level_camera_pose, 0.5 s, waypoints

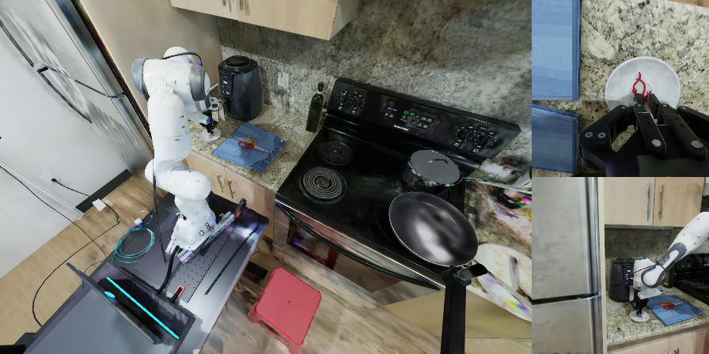R -350 842 1000, 0 100 1, -92 0 40, 16. Camera 881, -1 80 61, 100 1 0
R412711500500600501408500540016

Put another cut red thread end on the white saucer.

R412699498500600500408500539017
